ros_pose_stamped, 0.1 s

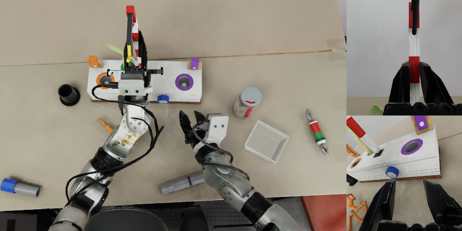R 341 -91 75, 88 36 -31, 18 -86 -47, 38. L 436 28 291, 87 1 50, 0 -100 1, 14. Camera 79 -54 924, 29 0 -96, 1 -100 0
right_pose: {position: {x: 0.3406, y: -0.0911, z: 0.0750}, orientation: {x: -0.809, y: 0.056, z: -0.526, w: 0.257}}
right_gripper: {position: 0.0380}
left_pose: {position: {x: 0.4362, y: 0.0278, z: 0.2913}, orientation: {x: 0.500, y: 0.003, z: 0.866, w: 0.000}}
left_gripper: {position: 0.0138}

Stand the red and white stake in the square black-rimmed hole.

right_pose: {position: {x: 0.3406, y: -0.0910, z: 0.0751}, orientation: {x: -0.809, y: 0.056, z: -0.526, w: 0.257}}
right_gripper: {position: 0.0386}
left_pose: {position: {x: 0.4373, y: 0.0279, z: 0.2818}, orientation: {x: 0.500, y: 0.001, z: 0.866, w: 0.003}}
left_gripper: {position: 0.0000}
